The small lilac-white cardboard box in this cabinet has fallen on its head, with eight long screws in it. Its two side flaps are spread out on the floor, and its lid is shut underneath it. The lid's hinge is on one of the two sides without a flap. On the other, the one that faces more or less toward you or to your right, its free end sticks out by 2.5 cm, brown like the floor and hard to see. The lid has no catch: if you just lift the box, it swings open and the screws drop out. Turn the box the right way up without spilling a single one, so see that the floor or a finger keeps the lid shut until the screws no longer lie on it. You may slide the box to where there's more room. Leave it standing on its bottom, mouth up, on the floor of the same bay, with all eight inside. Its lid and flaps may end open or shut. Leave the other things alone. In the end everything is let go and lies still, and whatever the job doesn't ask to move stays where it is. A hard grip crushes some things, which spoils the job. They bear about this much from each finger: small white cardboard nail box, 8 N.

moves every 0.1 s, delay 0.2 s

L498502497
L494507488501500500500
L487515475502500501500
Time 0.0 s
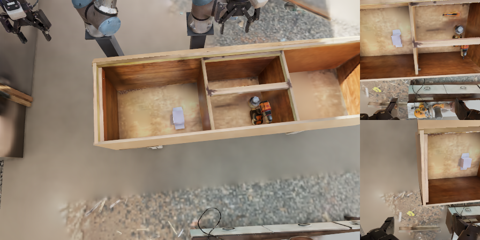C577 R365670363506588454600497507088 L549667370504588452600498505087

L478528459504500501500
L468541443505500502500
L459557430507500503500
L449575419508500503500
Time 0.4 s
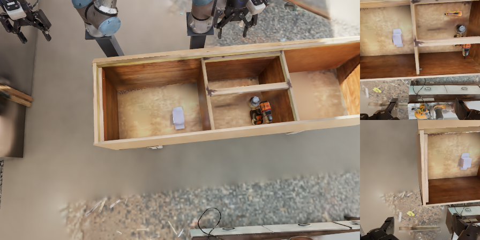C577 R365670363506588454600497507088 L546671363503589454600499505087

L442593413510499503500
L453577432508499503500
L448592432509499503500
L444608434510499503500
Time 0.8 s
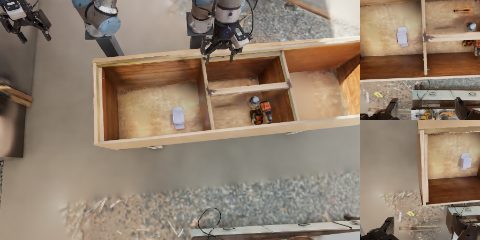C577 R365670363506588454600497507088 L534689344501592460600501505087

L454590449508499502500
L448611449509499502500
L445630454510499502500
L456607466508499501500
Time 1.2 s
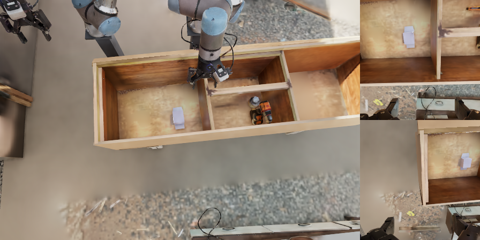C577 R365670363506588454600497507088 L522711329499594467600503506087

L452627471510499501500
L465595482507499501500
L461617487509499501500
L459638495510498501500
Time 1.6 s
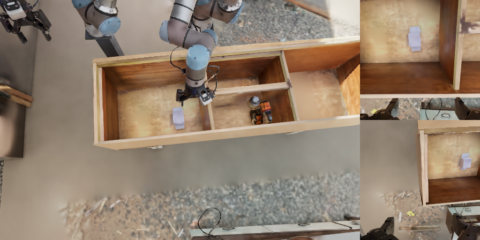C577 R365670363506588454600497507088 L511739320499597474600503508087

L467615499508499501500
L467632508510498500500
L477597509507499500500
L477614518508498500500
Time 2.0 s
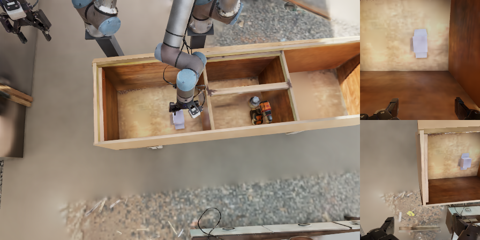C577 R365670363506588454600497507088 L502768318498598481600504509087

L479626528509498500500
L484603525507499500500
L486612534508498500500
L490613542508498499500
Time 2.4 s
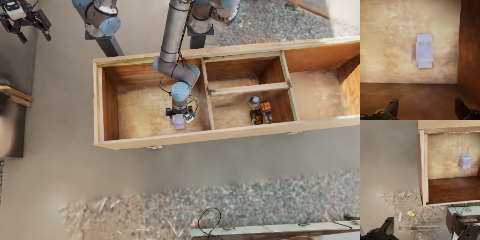C577 R365670363506588454600497507088 L496795323498599488599503511087

L493615549509498499500
L497611552509498499500
L500598551508498499500
L502580545506499499500
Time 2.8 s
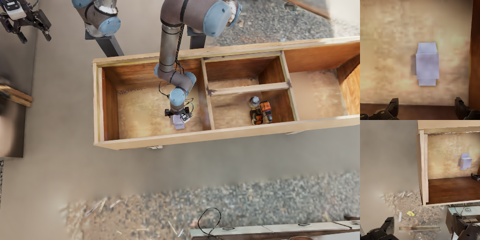C577 R365670363506588454600497507088 L494822332499600494599502512087

L503558535505499499500
L502537523503500499500
L502521514
L501511508
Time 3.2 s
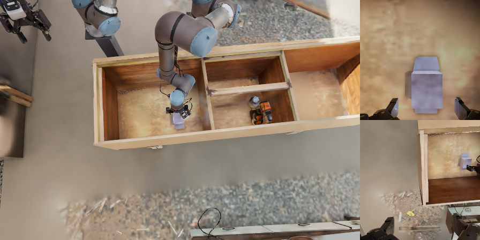C577 R365670363506588454600497507088 L494840342500600499599500514087

L500506504
L500503502
L500502501
hold
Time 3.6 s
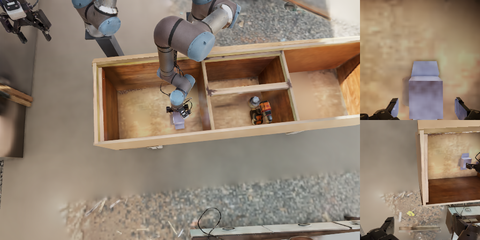C577 R365670363506588454600497507088 L495842344500600500599500513087

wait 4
L500514495
L501546487
L504579482
L506588482
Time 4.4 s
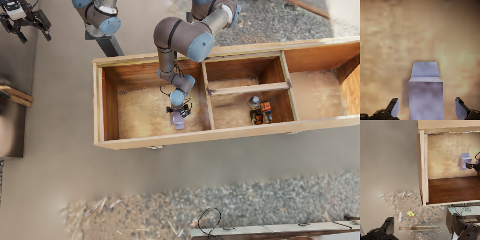C577 R365670363506588454600497507088 L494844343500600500599500513087

L506572486
L505549492
L503527496
L502514498
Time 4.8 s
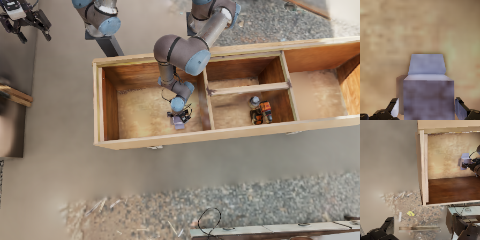C577 R365670363506588454600497507088 L495863339500600500599500513087

L501506499
L501502500
hold
hold
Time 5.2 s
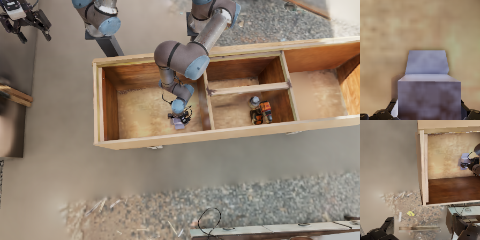C577 R365670363506588454600497507088 L496867339500600500599500513087

L500498500
L500498501
L500498500
L500498500
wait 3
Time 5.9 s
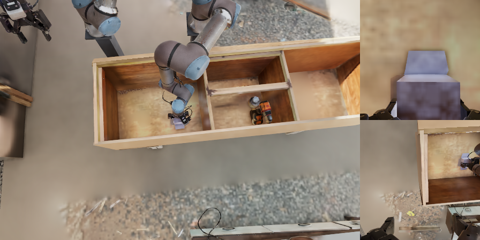C577 R365670363506588454600497507088 L496867339500600500599500513087

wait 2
L500503500500500497500
L501505500501500494500
L502509500501500490500
L503512501502500487500
L505513501502500485500
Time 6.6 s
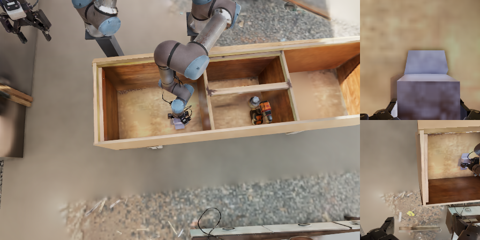C577 R365670363506588454600497507088 L496867338503600500599497513087

L506513502502500485500
L505509502502500486500
L504505502502500488500
L502501501502500489500
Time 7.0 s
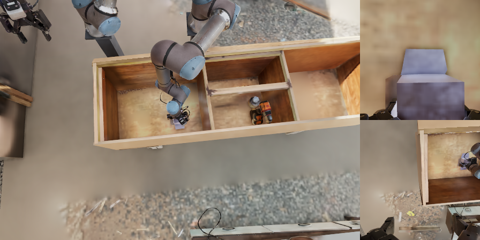C577 R365670363506588454600497507088 L497870339515599502598485513087

L501499501502500490500
L500496501502500490500
L499494500501500490500
L498493499501500489500
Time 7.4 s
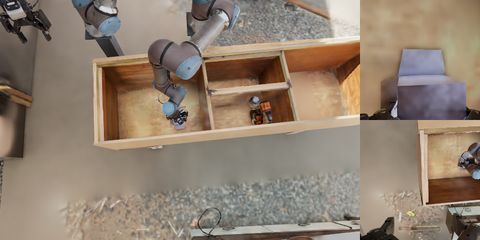C577 R365670363506588454600497507088 L498870339524597504596476513087

L498492499501500489500
L498492499501500488500
L498491499502500487500
L497491499502500486500
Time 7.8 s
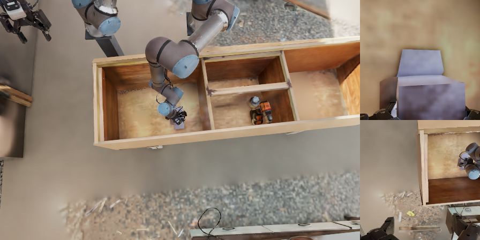C577 R365670363506588454600497507088 L498868339532594504594467513087

L497491499502500486500
L497491499502500486500
L496491499502500486500
L496491499502500485500
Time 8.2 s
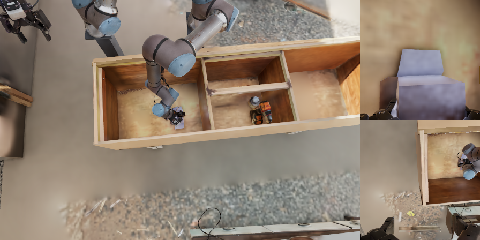C577 R365670363506588454600497507088 L497866339543590506589457512087

L496491499502500485500
L496491500502500485500
L496492501502500485500
L496493501502500487500
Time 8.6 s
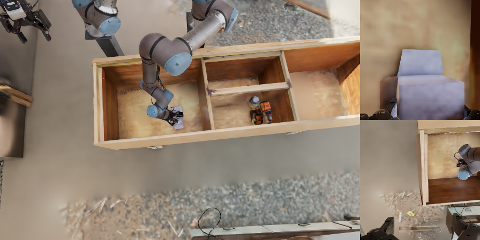C577 R365670363506588454600497507088 L496864338553584508583446512087

L497494501502500488500
L498496500501500492500
L499498500501501494500
L500500500500501497500
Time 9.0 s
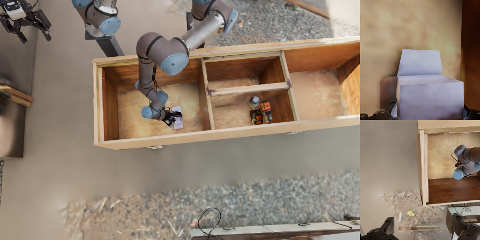C577 R365670363506588454600497507088 L495862338562578509577437511087

L500501501
hold
hold
hold
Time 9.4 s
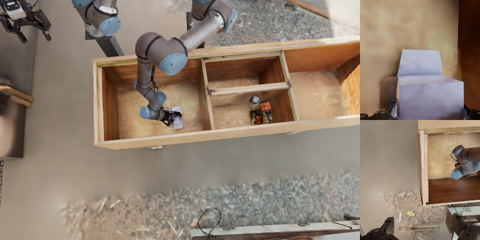C577 R365670363506588454600497507088 L495862338564576508576436510087

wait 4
L499499500501500498500
L499498500501500496500
L497496499501500492500
L496494499502500489500
L495493499502500487500
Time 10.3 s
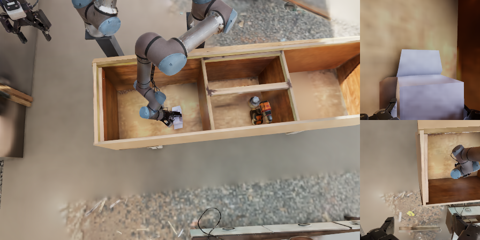C577 R365670363506588454600497507088 L495862338566575508574434510088

L494492499502500485500
L493492499502500485500
L493492499503500485500
L493493499503500485500
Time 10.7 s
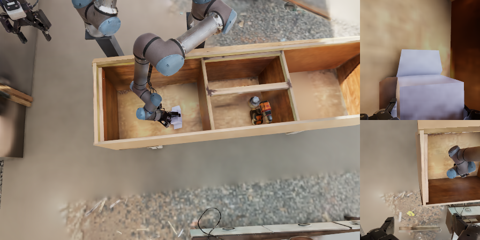C577 R365670363506588454600497507088 L494860338574567509566426509088

L492493499503500484500
L492493499503500484500
L492493499503500484500
L493494499502500486500
